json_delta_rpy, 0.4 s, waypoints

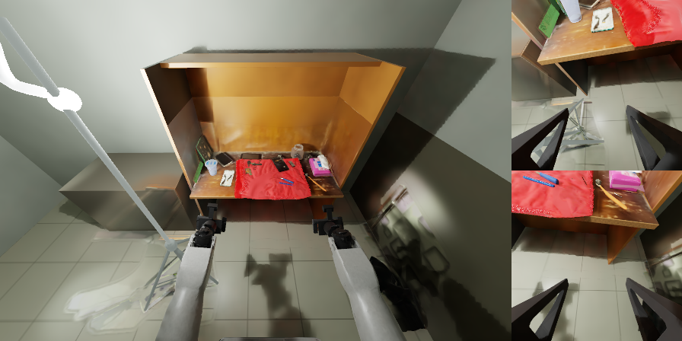R 591 -281 14, 78 -7 -63, 2 -99 13, 89. L 597 277 22, 79 7 -62, -2 -99 -14, 89. Base. Camera 155 60 757, 74 0 -67, 0 -100 0

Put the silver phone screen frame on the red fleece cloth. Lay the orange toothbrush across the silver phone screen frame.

{"right": {"position": {"x": 0.0, "y": 0.0, "z": 97.6}}, "left": {"position": {"x": 0.1, "y": -0.1, "z": 97.9}}}
